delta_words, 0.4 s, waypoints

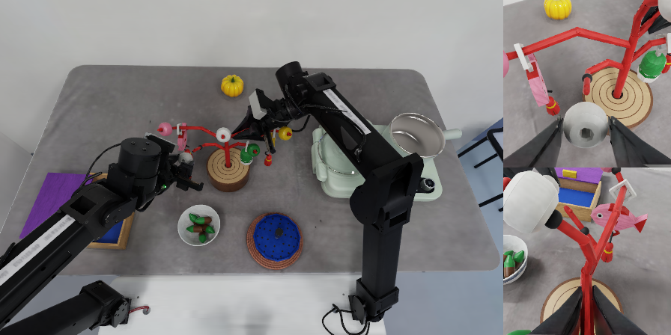R -12 568 390, -82 55 -16, -20 -1 98, 8. L -137 562 307, 31 63 71, 91 1 -41, 33. Camera 770, 4 89 46, 100 -4 0

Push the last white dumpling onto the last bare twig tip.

R right 5 down 18 away 1 tipnear 1 cw 1 tipright 4 close 8 L right 5 up 7 away 10 tipaway 2 cw 1 tipright 1 close 3
